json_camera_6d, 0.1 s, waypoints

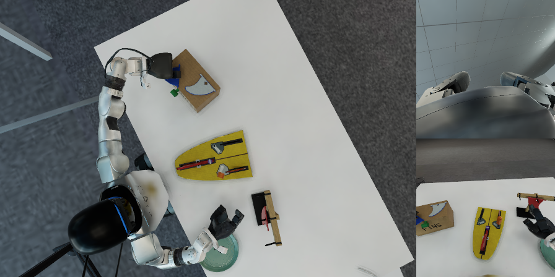R 80 254 836, 28 -66 -69, 85 -15 50, 39, tips -25 58 122, -25 111 123, -53 48 55. L -147 -246 935, 8 3 100, 97 22 -8, 1, tips 21 77 117, 25 96 115, 58 47 55. Camera 1049, 0 -4 -100
{"right": {"position": [0.080, 0.254, 0.836], "rotation": [0.437, 0.732, -0.523, 0.854, -0.154, 0.497], "gripper": 0.039, "thumb": [-0.025, 0.058, 0.122], "index": [-0.025, 0.111, 0.123], "middle": [-0.053, 0.048, 0.055]}, "left": {"position": [-0.147, -0.246, 0.935], "rotation": [0.223, -0.975, 0.016, 0.972, 0.221, -0.084], "gripper": 0.001, "thumb": [0.021, 0.077, 0.117], "index": [0.025, 0.096, 0.115], "middle": [0.058, 0.047, 0.055]}}

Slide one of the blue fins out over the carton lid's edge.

{"right": {"position": [0.080, 0.254, 0.837], "rotation": [0.444, 0.728, -0.522, 0.849, -0.156, 0.504], "gripper": 0.036, "thumb": [-0.025, 0.057, 0.123], "index": [-0.025, 0.110, 0.123], "middle": [-0.053, 0.048, 0.055]}, "left": {"position": [-0.155, -0.241, 0.942], "rotation": [0.240, -0.970, 0.044, 0.970, 0.238, -0.056], "gripper": 0.006, "thumb": [0.021, 0.077, 0.118], "index": [0.025, 0.096, 0.115], "middle": [0.058, 0.047, 0.055]}}
